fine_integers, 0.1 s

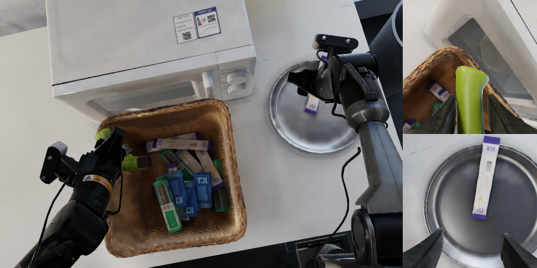R 378 -336 144, 18 -4 -98, -40 -91 -4, 59. L 309 116 256, 67 -3 -74, 57 -62 54, 31. Camera 158 -104 889, 22 6 -97, -16 -98 -10
37808,-33624,14444,30552,-6484,2975,5896,30922,11570,25636,23929,11416,9095,3111

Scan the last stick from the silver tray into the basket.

38972,-35158,13046,30328,-6976,2700,5948,30922,11570,25640,23918,11424,9088,0
